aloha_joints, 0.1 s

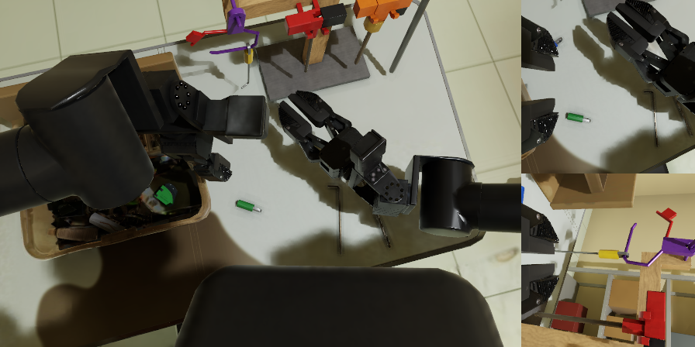R joints -36 -60 91 -113 -39 -24 -40, 434 -98 95, 88 46 -14, 47 -88 6, 12. L joints -85 42 -87 -130 29 65 -54, 352 36 147, -4 -30 -95, -95 31 -6, 33. Camera 156 24 780, 23 -5 -97, -23 -97 0
[-1.491, 0.739, -1.510, -2.277, 0.511, 1.130, -0.937, 0.40, -0.631, -1.050, 1.584, -1.969, -0.686, -0.417, -0.706, 0.14]

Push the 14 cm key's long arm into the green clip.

[-1.488, 0.722, -1.536, -2.298, 0.497, 1.148, -0.921, 0.40, -0.631, -1.050, 1.584, -1.969, -0.686, -0.417, -0.706, 0.14]
